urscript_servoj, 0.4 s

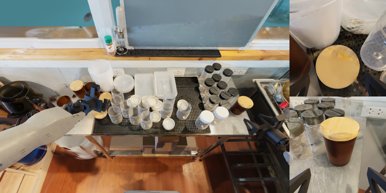R joints 32 -42 -13 99 -38 -1 20, 477 -477 68, 91 28 -31, 30 -96 1, 82. L joints 29 65 -62 -99 70 15 -14, 599 306 47, 72 -26 -64, -34 -94 0, 80. Torso joints -117. Base. Head 0 55. Camera 158 60 721, 57 1 -82, 1 -100 0
servoj([0.5562, -0.7322, -0.2354, 1.7306, -0.6585, -0.0156, 0.3506]) # right
rq_move(22) # right
servoj([0.5093, 1.1350, -1.0867, -1.7333, 1.2294, 0.2538, -0.2394]) # left
rq_move(30) # left
set_torso([-0.117])
set_base([0.000, 0.000, 0.0000])
set_head([0.0000, 0.9658])

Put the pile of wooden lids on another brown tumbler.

rq_move(17) # right
servoj([0.5098, 1.1088, -1.0937, -1.7014, 1.2178, 0.2489, -0.2310]) # left
rq_move(31) # left
set_base([0.000, 0.000, 0.0004])
